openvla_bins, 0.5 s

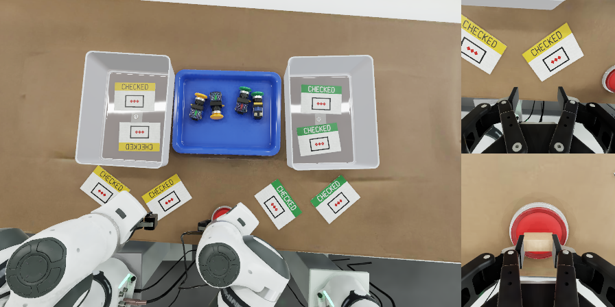R -19 205 751, -1 7 100, 100 4 0, 35. L -240 163 654, 0 6 100, 100 1 0, 62. Camera 805, 0 -6 -100

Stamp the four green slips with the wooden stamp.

128 128 136 128 128 128 1 128 128 128 128 128 128 180
